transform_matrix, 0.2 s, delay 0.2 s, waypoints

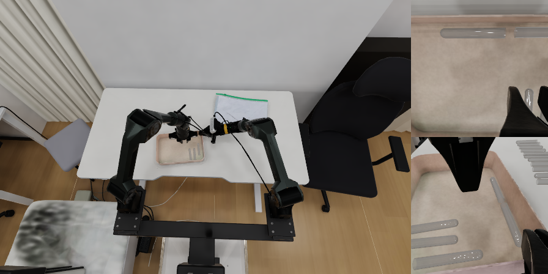R 392 35 54, -2 94 -35, 100 1 -1, 4. L 333 124 70, 3 4 -100, 15 -99 -3, 20. Camera -187 -24 1106, 47 3 -88, 4 -100 -1
right matrix: 0.009 1.000 -0.016 0.392 0.351 0.012 0.936 0.035 0.936 -0.014 -0.351 0.054; gripper: 0.004
left matrix: 0.989 0.146 0.030 0.333 0.145 -0.989 0.036 0.124 0.035 -0.031 -0.999 0.070; gripper: 0.020

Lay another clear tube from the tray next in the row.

right matrix: 0.006 1.000 -0.017 0.390 0.380 0.014 0.925 0.033 0.925 -0.012 -0.380 0.046; gripper: 0.003
left matrix: 0.984 0.175 0.037 0.293 0.174 -0.984 0.040 0.099 0.043 -0.033 -0.999 0.062; gripper: 0.019
